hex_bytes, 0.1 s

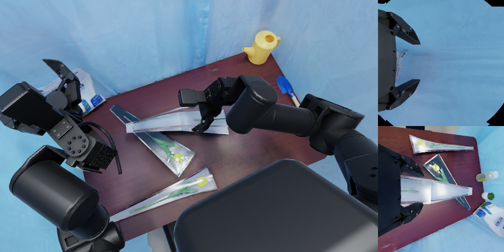R 11 711 243, -41 91 -7, -17 0 99, 86. L -355 366 220, -74 5 67, 67 0 74, 108. Camera 836, 0 96 28, 100 0 0

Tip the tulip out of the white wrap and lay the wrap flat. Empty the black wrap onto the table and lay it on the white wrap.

8507F78198068057EE4F1800800800800800800000
